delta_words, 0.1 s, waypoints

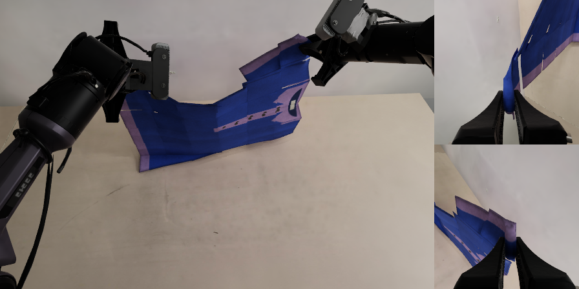R 179 325 489, -54 49 69, 54 -43 73, 11. L -191 354 436, -22 64 74, -6 74 -66, 12. Camera 704, 0 80 60, 100 0 0

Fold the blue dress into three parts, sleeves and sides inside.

R right 12 up 13 away 67 tipaway 3 cw 6 tipleft 7 close 11 L left 21 up 38 away 46 tipaway 8 ccw 4 close 12
